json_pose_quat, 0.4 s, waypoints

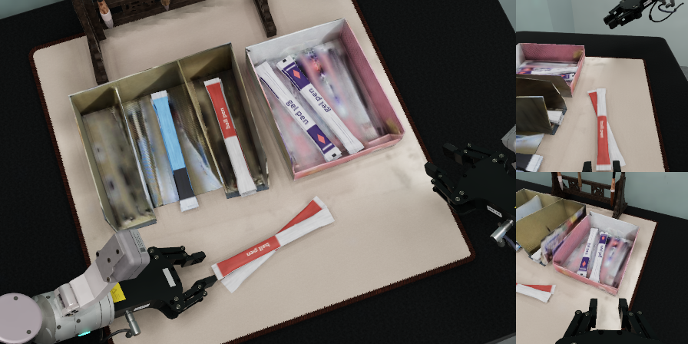R 419 -261 122, 78 41 -47, 47 -88 1, 28. L 386 64 47, 13 -86 -50, -98 -18 6, 28. Camera 179 49 1000, 31 -9 -95, -28 -96 0
{"right": {"position": [0.419, -0.261, 0.122], "rotation": [0.121, -0.831, -0.207, -0.502], "gripper": 0.028}, "left": {"position": [0.386, 0.064, 0.047], "rotation": [0.340, 0.674, -0.542, 0.369], "gripper": 0.028}}

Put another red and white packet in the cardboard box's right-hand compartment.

{"right": {"position": [0.418, -0.261, 0.122], "rotation": [0.121, -0.831, -0.208, -0.502]}, "left": {"position": [0.389, 0.047, 0.020], "rotation": [0.340, 0.674, -0.542, 0.370]}}
